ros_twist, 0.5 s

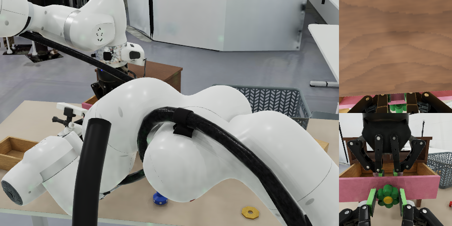R 521 152 140, 94 -33 5, -33 -94 -5, 37. L 566 136 145, 1 0 -100, -36 -93 0, 20. Camera -410 -157 671, 88 12 -46, 13 -99 0

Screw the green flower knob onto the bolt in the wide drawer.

right_twist: {linear: {x: -0.003, y: 0.001, z: 0.002}, angular: {x: 0.01, y: 0.00, z: 0.00}}
right_gripper: {position: 0.048}
left_twist: {linear: {x: 0.000, y: 0.001, z: 0.007}, angular: {x: 0.00, y: 0.01, z: 0.00}}
left_gripper: {position: 0.034}
